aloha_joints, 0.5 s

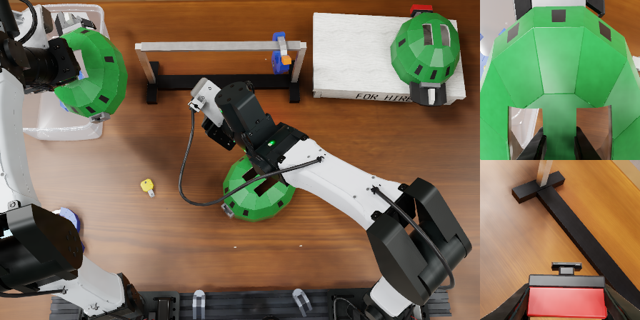R joints 41 104 68 -4 8 -19, 390 71 138, 64 42 -64, 71 -63 30, 45. L joints 18 103 102 -62 14 -3, 428 336 235, 50 -12 -86, 22 -94 26, 18. Camera 30 32 894, 31 -1 -95, -2 -100 0
[0.315, 1.805, 1.786, -1.083, 0.252, -0.048, 0.19, 0.711, 1.815, 1.191, -0.062, 0.132, -0.334, 0.48]

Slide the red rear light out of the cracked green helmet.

[0.389, 2.221, 2.356, -1.264, 0.084, 0.382, 0.00, 0.580, 2.166, 1.236, 0.193, -0.270, -0.310, 0.00]
